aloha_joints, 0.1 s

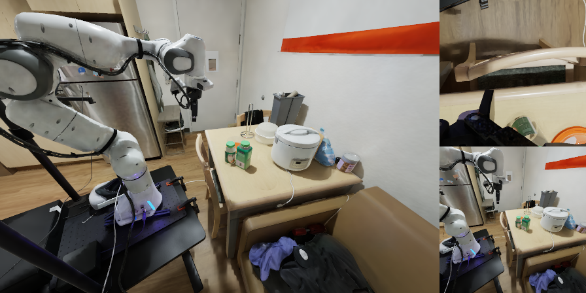R joints 2 -37 2 -137 12 98 23, 343 71 394, -5 20 -98, 39 90 16, 88. Camera 62 -611 695, 45 69 -56, 84 -55 0
[0.029, -0.646, 0.032, -2.389, 0.206, 1.713, 0.403, 1.00]

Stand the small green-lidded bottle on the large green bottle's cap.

[0.004, -0.289, 0.053, -2.220, 0.113, 1.898, 0.561, 1.00]
